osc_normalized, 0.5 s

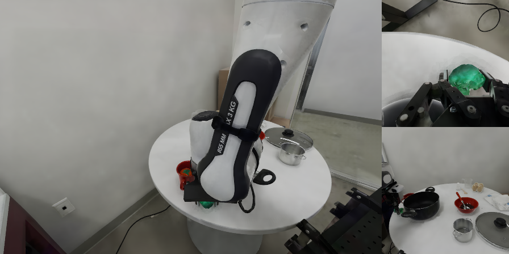R 422 249 21, -1 0 -100, 48 88 0, 53. Camera 137 403 501, 82 -33 -47, -40 -91 -7

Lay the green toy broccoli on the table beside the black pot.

[-0.001, 0.001, -0.005, 0.000, 0.000, 0.000, 0.69]
